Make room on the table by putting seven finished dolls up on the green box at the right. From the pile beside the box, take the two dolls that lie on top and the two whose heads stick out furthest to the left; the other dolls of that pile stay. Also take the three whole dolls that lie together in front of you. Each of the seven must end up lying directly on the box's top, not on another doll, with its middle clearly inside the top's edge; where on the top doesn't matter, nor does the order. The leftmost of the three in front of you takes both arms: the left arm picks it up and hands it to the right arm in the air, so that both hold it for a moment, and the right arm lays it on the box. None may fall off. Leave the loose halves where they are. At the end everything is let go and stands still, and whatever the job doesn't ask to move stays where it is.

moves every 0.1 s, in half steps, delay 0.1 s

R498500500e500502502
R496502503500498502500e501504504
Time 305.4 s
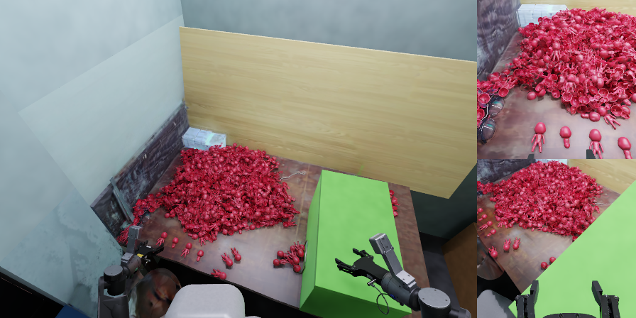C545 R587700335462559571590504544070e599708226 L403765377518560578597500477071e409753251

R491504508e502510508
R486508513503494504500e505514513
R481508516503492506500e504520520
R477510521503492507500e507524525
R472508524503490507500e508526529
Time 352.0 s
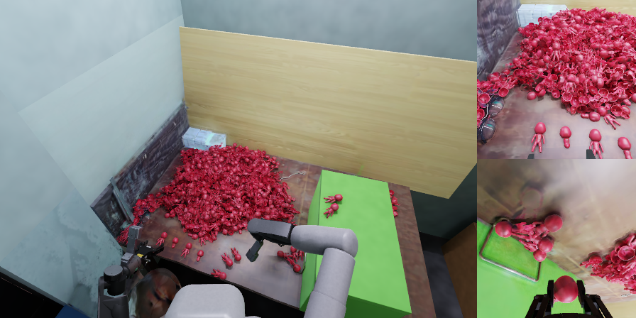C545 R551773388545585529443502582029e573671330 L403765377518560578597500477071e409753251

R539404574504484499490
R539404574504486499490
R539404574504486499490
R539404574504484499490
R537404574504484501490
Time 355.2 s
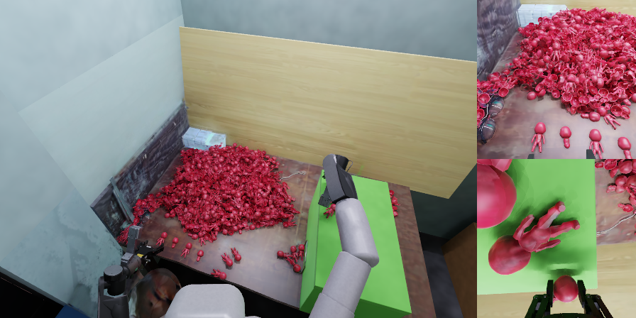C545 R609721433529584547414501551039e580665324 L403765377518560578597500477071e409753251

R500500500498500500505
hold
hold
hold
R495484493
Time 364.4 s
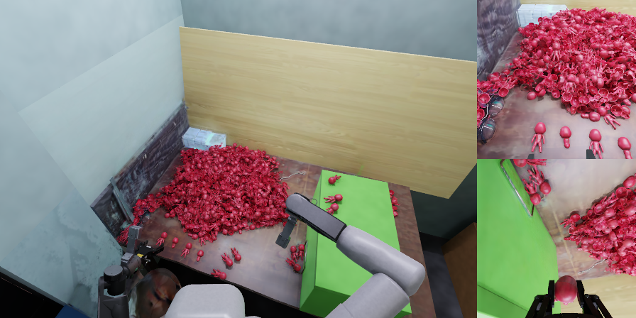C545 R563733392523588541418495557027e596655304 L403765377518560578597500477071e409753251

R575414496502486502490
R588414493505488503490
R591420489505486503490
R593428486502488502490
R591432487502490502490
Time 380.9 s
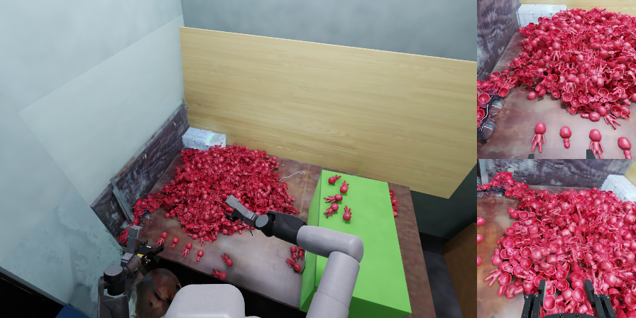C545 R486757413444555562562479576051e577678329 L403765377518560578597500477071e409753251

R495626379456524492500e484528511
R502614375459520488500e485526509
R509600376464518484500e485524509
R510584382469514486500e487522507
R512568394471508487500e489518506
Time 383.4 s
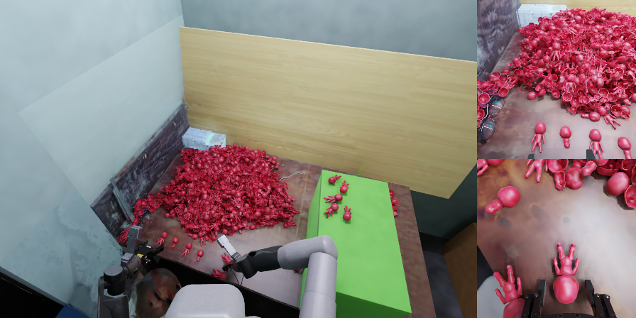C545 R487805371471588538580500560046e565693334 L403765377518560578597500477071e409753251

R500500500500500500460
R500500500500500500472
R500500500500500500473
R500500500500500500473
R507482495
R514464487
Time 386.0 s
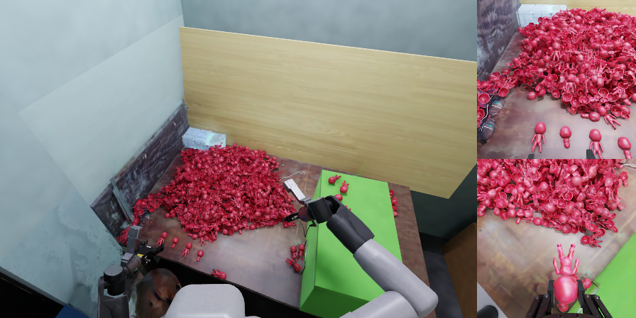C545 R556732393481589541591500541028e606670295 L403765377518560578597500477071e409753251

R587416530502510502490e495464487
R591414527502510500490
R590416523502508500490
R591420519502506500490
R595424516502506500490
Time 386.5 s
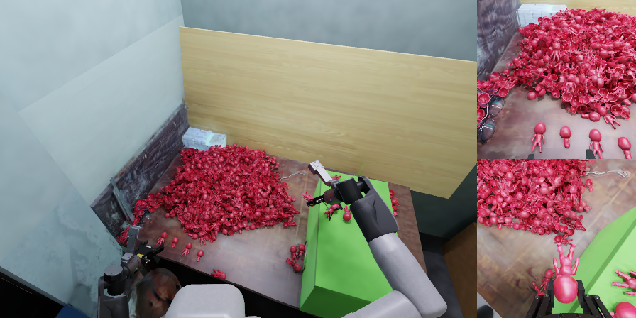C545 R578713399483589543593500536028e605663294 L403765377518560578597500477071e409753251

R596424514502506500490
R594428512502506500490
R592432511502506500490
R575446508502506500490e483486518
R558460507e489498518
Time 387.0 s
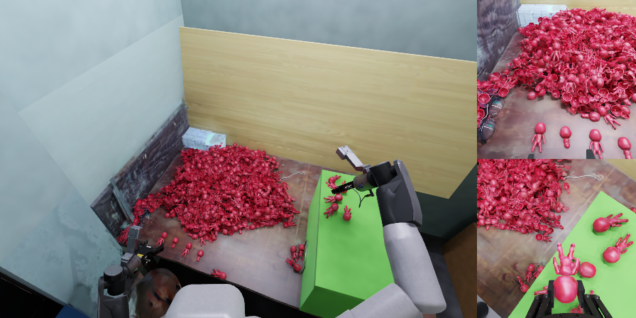C545 R600697402485589544595500533028e600654295 L403765377518560578597500477071e409753251

R522482506
R507494503
hold
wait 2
R529534503500502502490e508516500
R598610502500508502490e523550504
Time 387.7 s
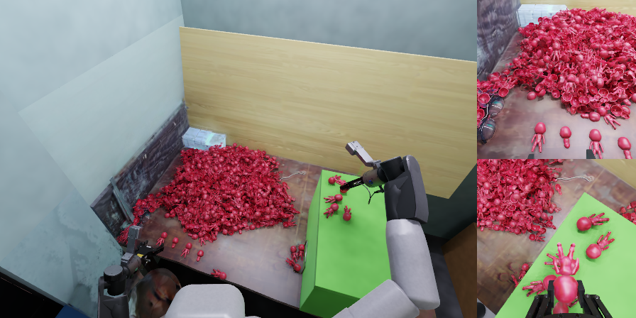C545 R606694403485588545595500532028e599655297 L403765377518560578597500477071e409753251

R662676485498518500490e535576501
R649664469496520501490e530568496
R575586475496512501490e514534497
R519524492
hold
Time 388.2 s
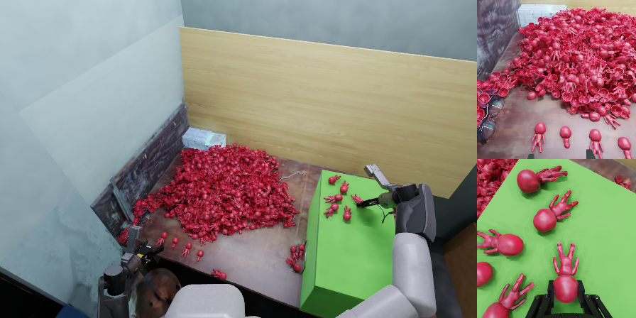C545 R631721400489588546597500523028e604666297 L403765377518560578597500477071e409753251

hold
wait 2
R500500500500500500529
R500500500500500500529
R500500500500500500525
R500500500500500500508
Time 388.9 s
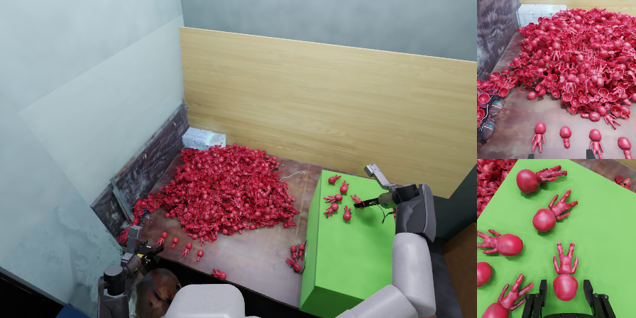C545 R631721400489588546597500523052e604666298 L403765377518560578597500477071e409753251

hold
hold
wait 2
R501488496
R502476491
R495456493
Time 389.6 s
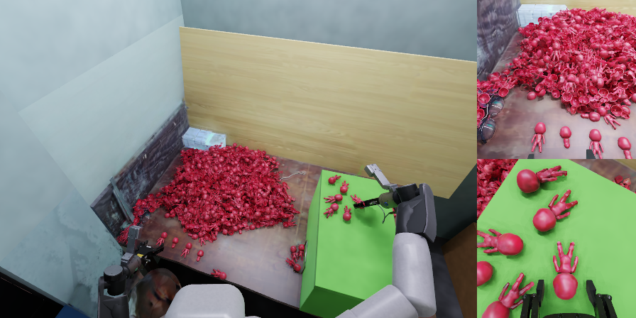C545 R631720400489588546597500523056e604665297 L403765377518560578597500477071e409753251

R487442498504500499500
R466438523510498500500e502502498
R447442543513498504500e499508506
R433446554514498508500
R435448553513500504500
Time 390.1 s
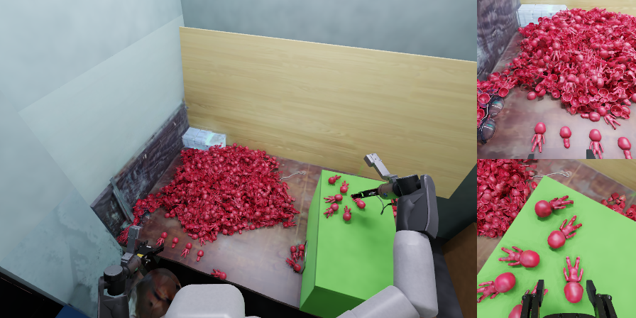C545 R626707403489586550597500523056e604664297 L403765377518560578597500477071e409753251

R435448553513498502500
R438454549511498502500
R456466537509500502500
R468474526507500503500
R484488511
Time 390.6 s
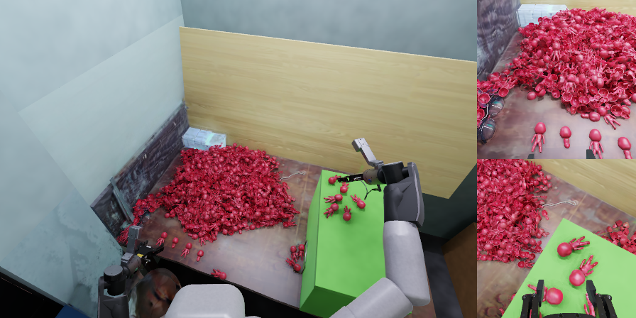C545 R611695416486579559597500523056e600662301 L403765377518560578597500477071e409753251

R493496503
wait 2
L507500503500502500500e498500502
L527496513502508500500e498500511
L556492528506518497500e496500521
L585488539507526495500e492500532
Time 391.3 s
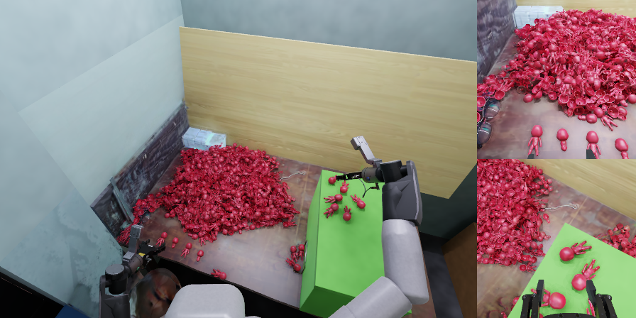C545 R609694417486579560597500523056e600661302 L407765379521559578596500474071e408753253

L610486544509534494500e490498541
L635482543511542496500e487496549
L650482538512546498500e487494558
L662482528512552498500e484490564
L670486514510556500500e481486571
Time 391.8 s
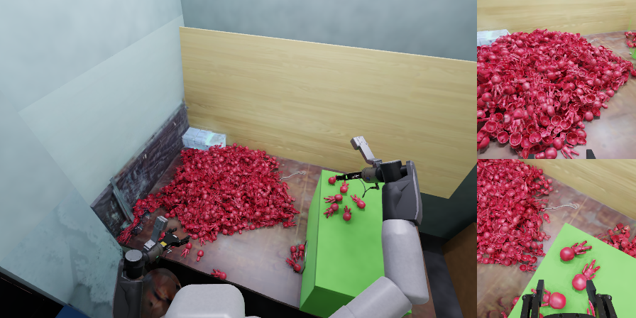C545 R609694417486579560597500523056e600661302 L434761388545552572585500447071e406753262

L667494500509558502500e480480575
L662502485509560506500e480474575
L647514470508560509500e480470575
L628528455507560513500e479464573
L600542448505558515500e479458571
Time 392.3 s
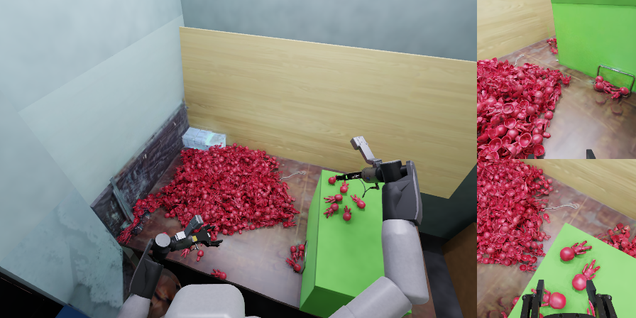C545 R609694417486579560597500523056e600661302 L478761384577549541542508410071e401747282

L575554443502554520500e479454569
L544566445500550522500e480450565
L516570446501548524500e481448561
L487574454499542527500e480446555
L464572460497536527500e481446548
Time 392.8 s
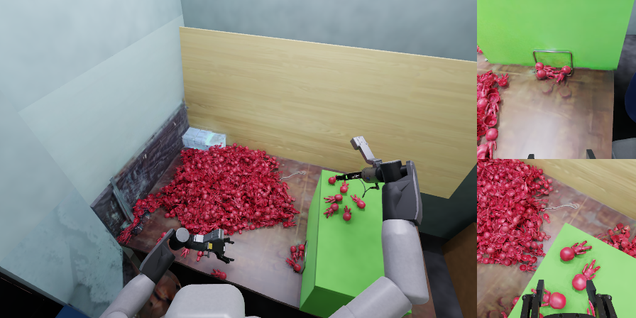C545 R609694417486579560597500523056e600661302 L492776370579562504495513401071e396735297

L445570468497532527500e482446542
L430564475497528527500e484448536
L423554482497524525500e486452531
L423544490496518521500e488456525
L426534494496514519500e490462520
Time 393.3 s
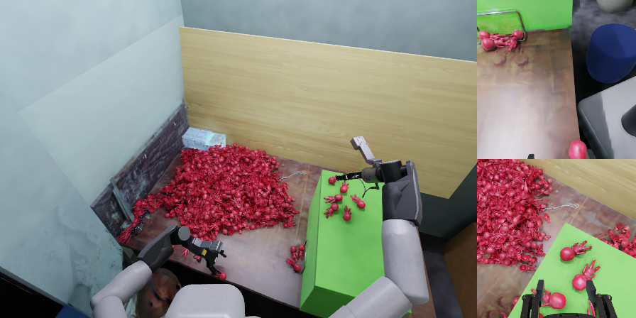C545 R609694417486579560597500523056e600661302 L479791362562576483468506406071e393724306

L434526496497510517500e490470514
L451516499498508513500e494478509
L469510500500504508500e495486505
L488504500e496494503
L496502501
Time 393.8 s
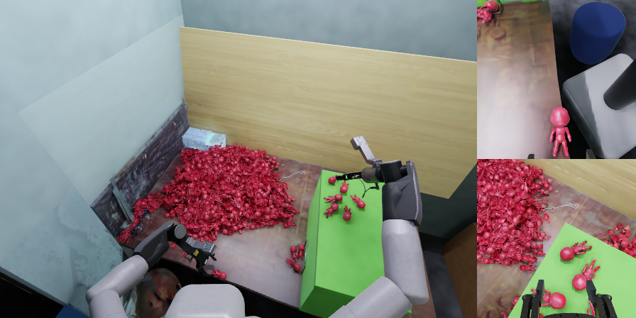C545 R609694417486579560597500523056e600661302 L467796361552582478460500408071e391718309

hold
hold
hold
L504504497500500498486
L507508497500500498486
L509512494500500500490
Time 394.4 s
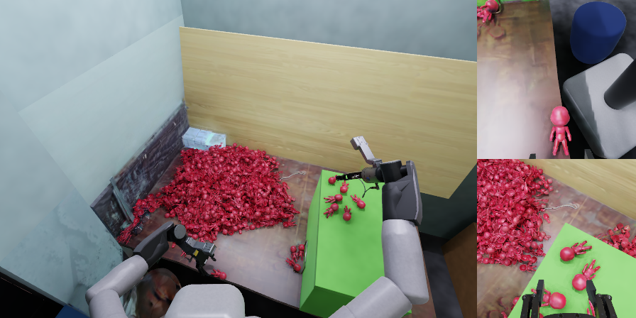C545 R609694417486579560597500523056e600661302 L467796361553582478460500408067e391717309

L511512494e502486512
L509512494e503482514
L505510495
L509510496
L511510496
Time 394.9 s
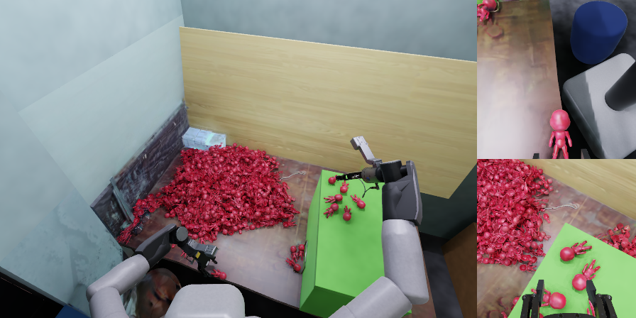C545 R609694417486579560597500523056e600661302 L469799360553582478461501408057e392716311

L509512494
L509514494e506490509
L509514494e506488511
L505512495
L506512497
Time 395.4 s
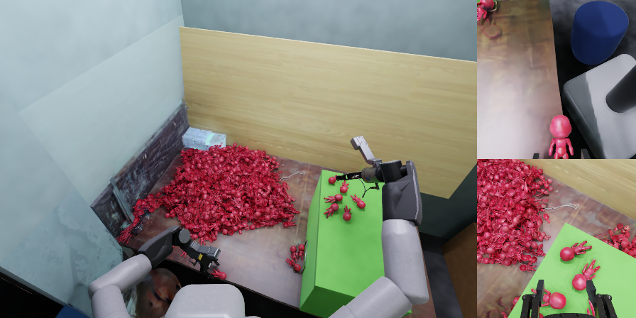C545 R609694417486579560597500523056e600661302 L471801359553582478461500408057e393715312

L507512497
L507514495
L507512495
L505514495e508494509
L506514497e508494511
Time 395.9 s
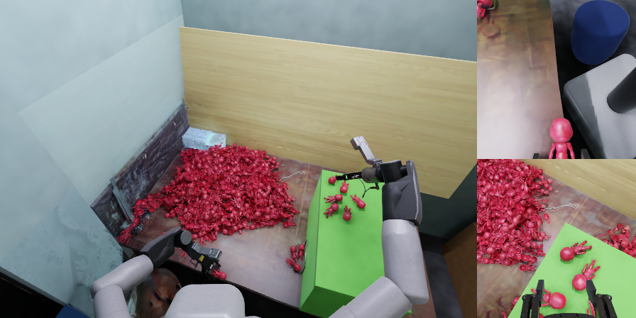C545 R609694417486579560597500523056e600661302 L473804358553582478461501408057e394716313

L504512497
L506510499
L507512497
L505512495
L503506495
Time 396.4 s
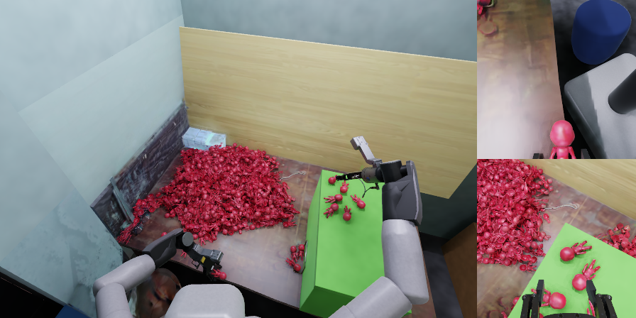C545 R609694417486579560597500523056e600661302 L474807358553582478461501408057e395716314

L502500498
hold
Le501492506
Le503492506
hold
hold
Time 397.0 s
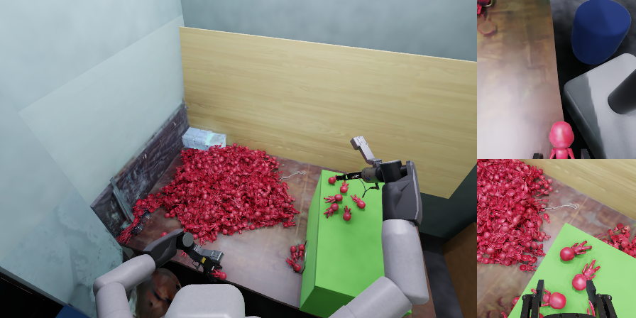C545 R609694417486579560597500523056e600661302 L474807358553582478461500408057e396715315

L500500500
hold
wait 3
L500500500500500500460
L500500502500500500460
L498500500500500500460
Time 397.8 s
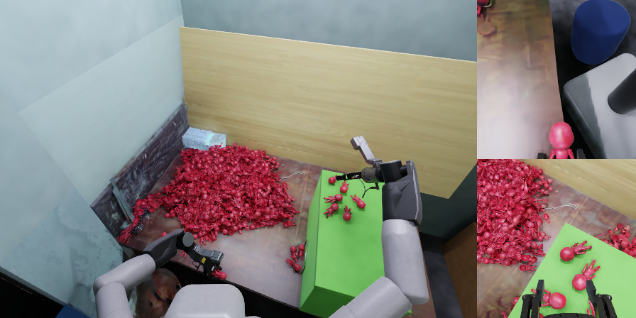C545 R609694417486579560597500523056e600661302 L474807357553582478460501408041e396715315

L498500500500500500465
L498500500500500500465
L498500500500500500465
L500480500
L500460502
L512444510500494500490
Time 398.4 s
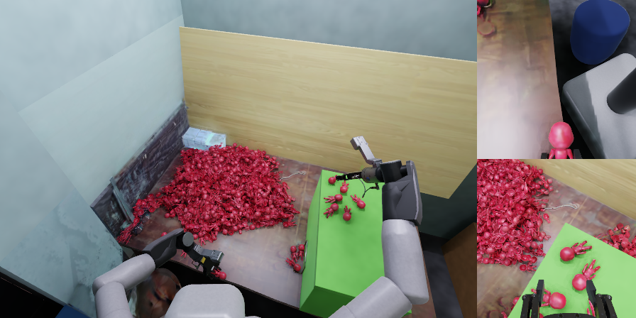C545 R609694417486579560597500523056e600661302 L474805357552582477460500408036e395714315

L522438520502488500490
L543434531502476498490
L555434542502468498490
L564434545502466498490
L566434546502464498490
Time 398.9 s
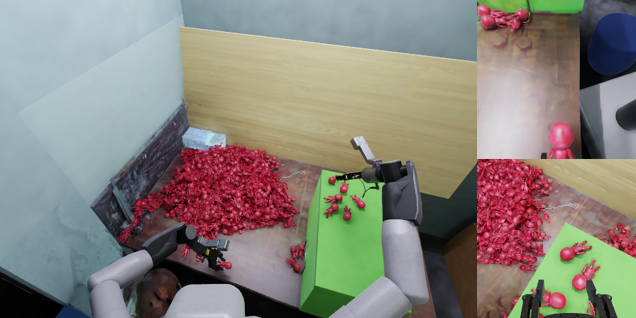C545 R609694417486579560597500523056e600661302 L482791364555583488480499402036e393710315

L568432544502466498490
L568432544502466498490
L568434544502466498490
L567434542502466498490
L557446534502472498490
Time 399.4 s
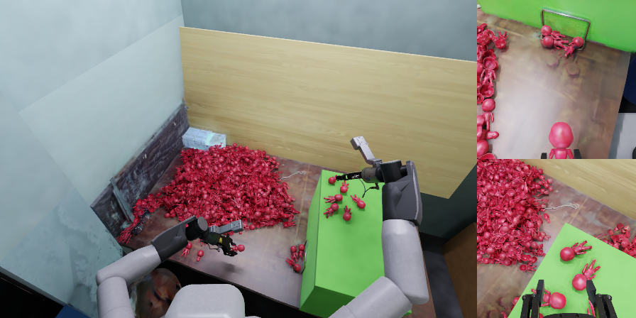C545 R609694417486579560597500523056e600661302 L496776376556583507513500401036e398709319

L549456523502480498490
L529476511500490498490
L515488501
hold
hold
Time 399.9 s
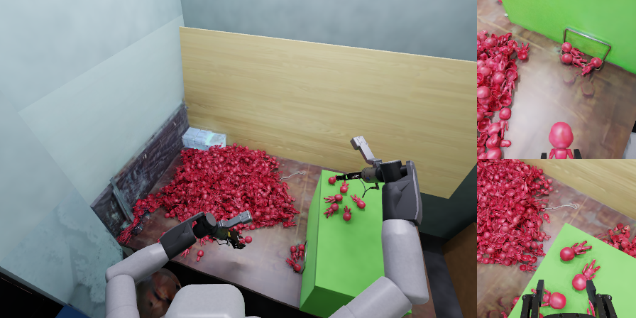C545 R609694417486579560597500523056e600661302 L504769380555582514525500403036e403711321

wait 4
R498506500500498498500e500502500
R488520502500490490500e504504497
R476538505501480482500e507510495
R462558501499472476500e509514494
R445574498498464470500e513518491
R426588494500454467500e514522489
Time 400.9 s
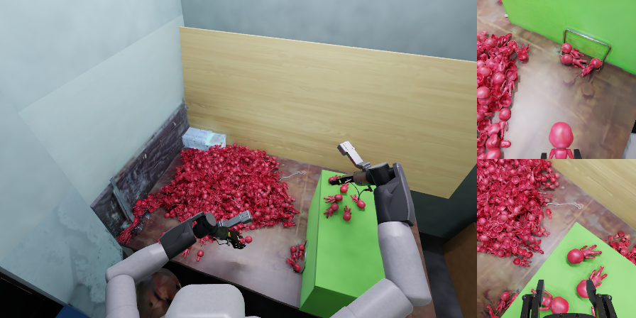C545 R603702418488580558592486538056e601664301 L504769380555582514525500403036e403711321

R404594486502444467500e515524485
R386600471504438469500e519526482
R367600456507432472500e519526480
R354600439506428477500e519526480
R344592420507428482500e517526481
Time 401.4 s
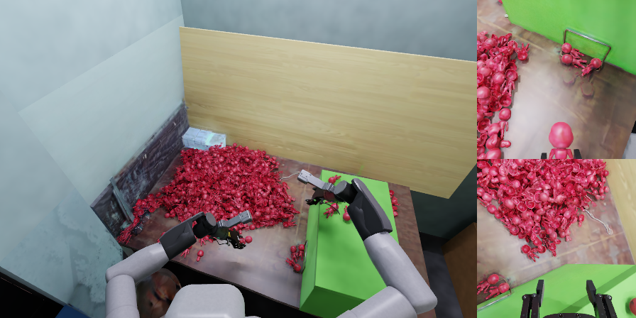C545 R576725412480581555552462576056e605669297 L504769380555582514525500403036e403711321

R339582403508428488500e516526479
R344572389507430493500e514524479
R355558383507434497500e513520481
R374544386506444501500e511518482
R398530395505454503500e509514484
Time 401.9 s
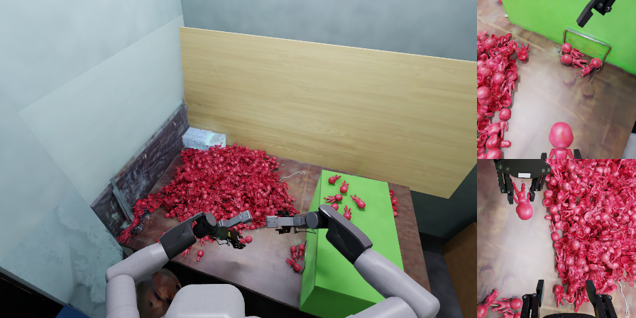C545 R538742387457580542496452588056e609675293 L504769380555582514525500403036e403711321

R425520419503466504500e506510489
R456512449500480502500e503506493
R484504479500492502500e502504498
R497500496
hold
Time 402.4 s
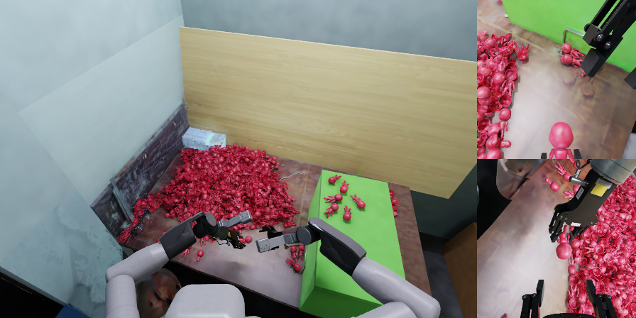C545 R524746372448579533479451584056e610677291 L504769380555582514525500403036e403711321

hold
hold
R494510509e494496513
R477538529e478490547
R453578542498500498500e457490586
R434604539e441498605
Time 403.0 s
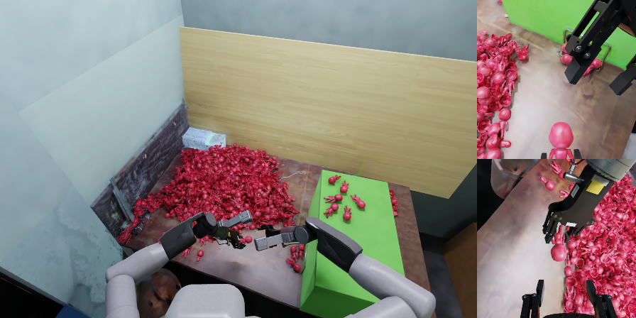C545 R521750377447577535480449584056e607676295 L504769380555582514525500403036e403711321

R426606528e438510600
R443580513e452514568
R474540501e477510531
R494512499
hold
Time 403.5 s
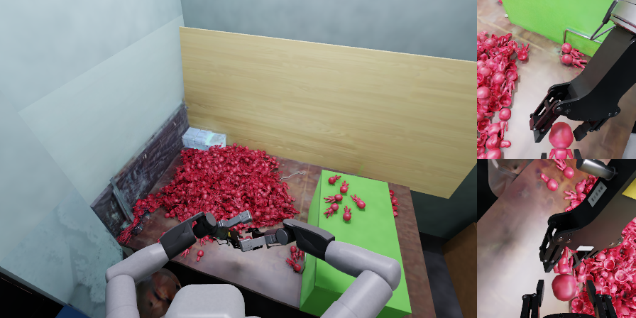C545 R510767383448579533479451584056e597677312 L504769380555582514525500403036e403711321

hold
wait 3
R500500500502500500460
R500500500502500500460
R500500498500498500460
R498498500500498500469
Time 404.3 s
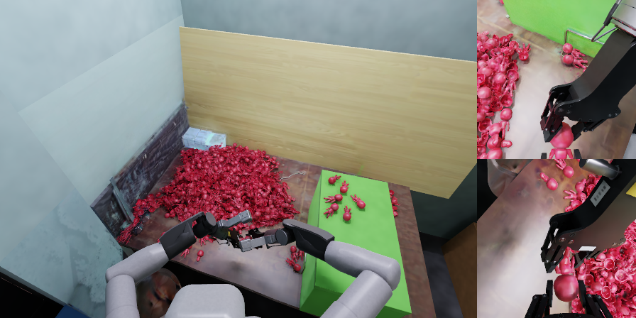C545 R510767383448579533479450584032e597677312 L504769381555582515526500403036e403711321

R498498500500500500469
R500498500500500500469
hold
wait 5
L500500500500500500521
L500500500500500500521
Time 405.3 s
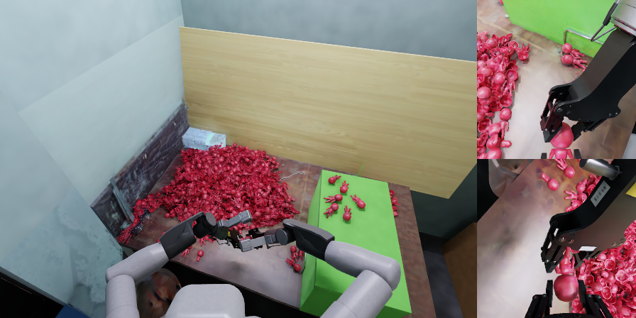C545 R510767382448579533478451584032e597677312 L504769381555582515525500403037e403711321

L500500500500500500519
L500498502502500500505
hold
hold
L498500502
